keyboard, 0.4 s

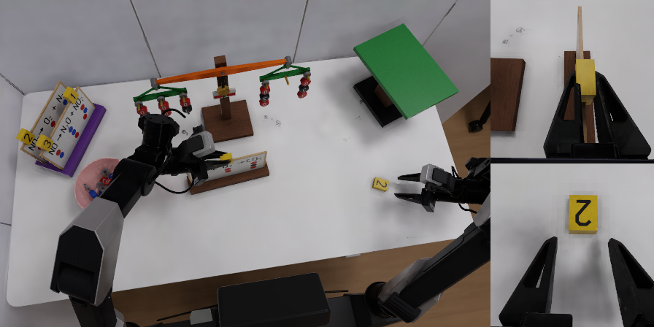R 405 905 241, -73 64 25, 32 0 95, 41. L -48 790 279, 84 50 21, 24 1 -97, 14. Camera 944, 0 95 32, 100 0 0

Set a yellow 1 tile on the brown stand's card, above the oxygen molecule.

R> a2 f2 L> f2 x14
